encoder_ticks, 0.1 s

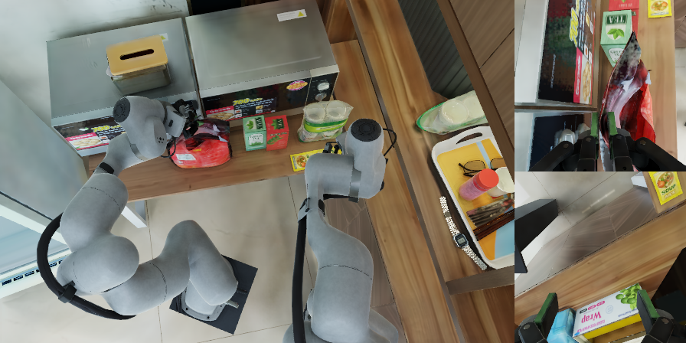R joints -14 -33 28 -137 5 105 -82, 376 -128 351, 0 -17 -99, 100 4 -1, 86. L joints -34 -42 71 -146 10 142 87, 435 430 259, 46 -35 -82, -78 -60 -19, 9. Camera -111 11 1589, 32 12 -94, 35 -94 0
1889,1670,2366,490,2110,3245,1115,86,1663,1568,2859,389,2158,3659,3035,9

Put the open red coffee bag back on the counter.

1889,1670,2366,490,2110,3245,1115,85,1644,1572,2868,389,2166,3671,3053,0
